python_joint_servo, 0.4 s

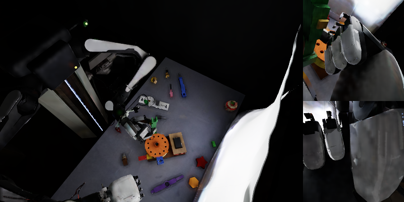R joints 11 -48 76 -134 50 52, 463 -199 221, -10 9 -99, -64 -77 -1, 21, tips 10 93 77, 10 47 82, 20 74 15, 38 74 5, 55 71 -2. L joints 42 -91 44 126 84 37, 395 98 151, 63 67 -39, 73 -68 3, 16, tips 24 -91 74, 22 -48 74, 18 -72 14, 37 -71 3, 52 -70 -7. Camera 555 -161 951, -28 41 -87, 83 56 0
right.servo_j([0.189, -0.846, 1.326, -2.333, 0.871, 0.915])
right.gripper.move(0.021)
right.move_thumb(0.010, 0.093, 0.077)
right.move_index(0.010, 0.047, 0.082)
right.move_middle(0.020, 0.074, 0.015)
right.move_ring(0.038, 0.074, 0.005)
right.move_little(0.055, 0.071, -0.002)
left.servo_j([0.737, -1.590, 0.774, 2.206, 1.464, 0.641])
left.gripper.move(0.016)
left.move_thumb(0.024, -0.091, 0.074)
left.move_index(0.022, -0.048, 0.074)
left.move_middle(0.018, -0.072, 0.014)
left.move_ring(0.037, -0.071, 0.003)
left.move_little(0.052, -0.070, -0.007)

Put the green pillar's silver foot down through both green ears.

right.gripper.move(0.026)
right.move_thumb(0.010, 0.092, 0.077)
right.move_index(0.010, 0.048, 0.081)
left.servo_j([0.758, -1.612, 0.808, 2.219, 1.465, 0.616])
left.gripper.move(0.000)
left.move_thumb(0.024, -0.091, 0.073)
